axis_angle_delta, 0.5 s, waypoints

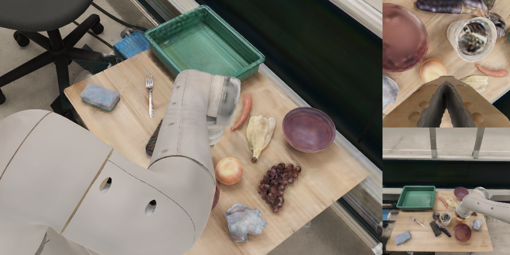R 468 -110 194, 20 19 -96, 66 70 27, 0. Camera 83 -506 1046, 37 43 -82, 76 -65 1

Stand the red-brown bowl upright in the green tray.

position: -9.9 -7.7 -5.5; rotation: 0.85 -0.53 -0.01 2.2; gripper: 5.0
